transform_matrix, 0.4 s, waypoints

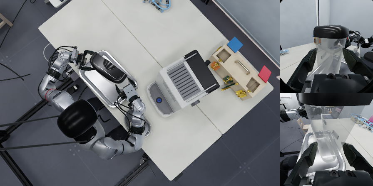R 262 56 137, 16 96 -24, 99 -17 -1, 63. L 229 215 178, 58 -79 19, -81 -59 1, 68. Camera 163 -183 1356, 10 11 -99, 74 -67 0
right matrix: 0.052 0.986 0.159 0.262 0.235 -0.167 0.958 0.056 0.971 -0.013 -0.240 0.137; gripper: 0.063
left matrix: -0.103 -0.806 0.583 0.229 0.163 -0.592 -0.789 0.215 0.981 0.013 0.192 0.178; gripper: 0.068

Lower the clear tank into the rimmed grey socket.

right matrix: 0.050 0.985 0.165 0.262 0.236 -0.173 0.956 0.051 0.970 -0.009 -0.241 0.174; gripper: 0.023
left matrix: -0.112 -0.810 0.576 0.232 0.170 -0.587 -0.792 0.210 0.979 0.009 0.203 0.216; gripper: 0.027
